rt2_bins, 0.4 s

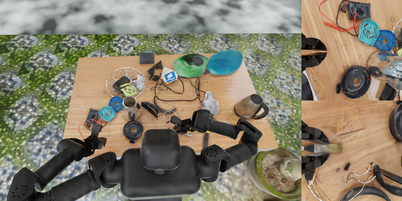R 312 -164 18, 13 36 -92, 93 -36 -1, 23. L 235 341 123, 40 -14 -90, -33 -94 0, 4. Camera -88 49 1253, 48 -3 -88, -5 -100 1

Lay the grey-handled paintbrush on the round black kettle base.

0 129 129 162 128 126 128 255 128 129 128 128 128 128 247
